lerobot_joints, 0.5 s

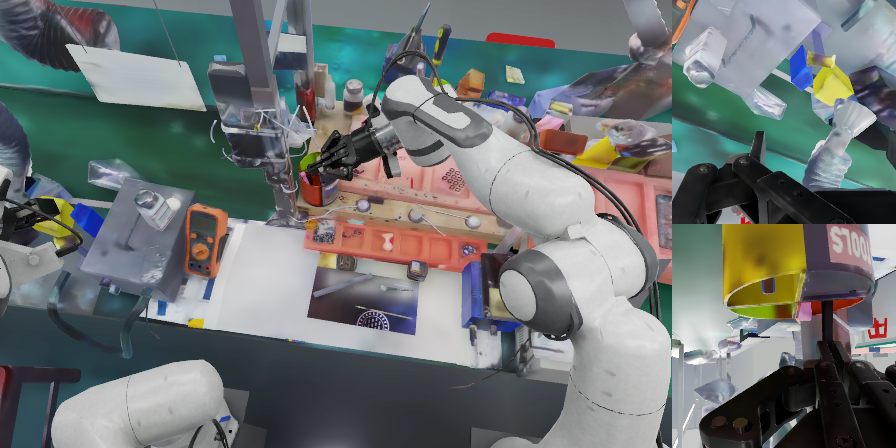R joints 16 40 16 -86 61 118 -114, 551 172 213, -31 82 -48, -95 -32 5, 7. L joints 25 -64 16 -154 15 118 -3, 244 600 424, 38 26 -89, -57 82 0, 87. Camera -12 38 1136, 42 6 -90, 15 -99 0
{"right_j1.pos": 16.5, "right_j2.pos": 40.3, "right_j3.pos": 15.7, "right_j4.pos": -85.6, "right_j5.pos": 60.9, "right_j6.pos": 117.9, "right_j7.pos": -114.3, "right_grip.pos": 8, "left_j1.pos": 25.5, "left_j2.pos": -64.2, "left_j3.pos": 16.3, "left_j4.pos": -153.6, "left_j5.pos": 14.7, "left_j6.pos": 117.9, "left_j7.pos": -3.1, "left_grip.pos": 99}

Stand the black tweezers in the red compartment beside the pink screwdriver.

{"right_j1.pos": 16.9, "right_j2.pos": 40.5, "right_j3.pos": 15.1, "right_j4.pos": -85.9, "right_j5.pos": 59.8, "right_j6.pos": 118.4, "right_j7.pos": -113.6, "right_grip.pos": 0, "left_j1.pos": 25.5, "left_j2.pos": -64.2, "left_j3.pos": 16.3, "left_j4.pos": -153.6, "left_j5.pos": 14.7, "left_j6.pos": 117.9, "left_j7.pos": -3.1, "left_grip.pos": 100}
